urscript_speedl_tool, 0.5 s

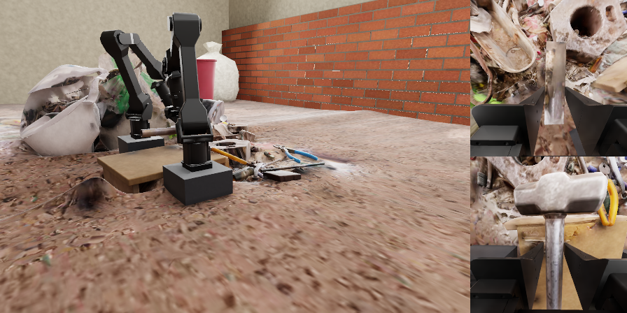R -180 211 1107, 15 99 5, 59 -5 -81, 27. L -235 228 1344, 42 90 8, 9 5 -99, 28. Camera 480, 0 27 96, 100 0 0

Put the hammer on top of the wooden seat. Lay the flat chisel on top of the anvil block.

speedl(in_tool([-0.175, 0.012, -0.003, 0.29, 0.13, -0.15]), a=5) # right
rq_move(255) # right
speedl(in_tool([0.000, 0.000, 0.000, 0.00, 0.00, 0.00]), a=5) # left
rq_move(255) # left
